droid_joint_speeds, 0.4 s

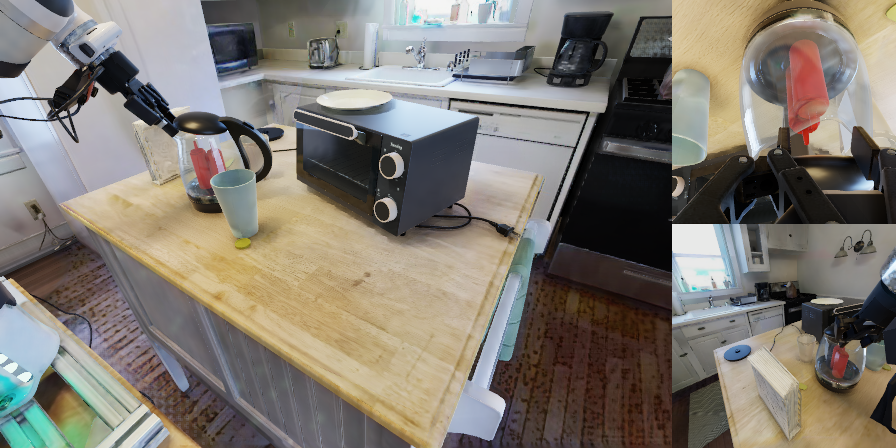R joints -23 -19 50 -150 -31 146 97, 448 135 190, 40 -36 -85, 70 71 3, 50. Camera 33 -565 399, 69 47 -55, 54 -84 -4

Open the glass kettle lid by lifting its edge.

[0.08, -0.08, -0.13, 0.07, 0.13, -0.12, -0.19, 0.69]
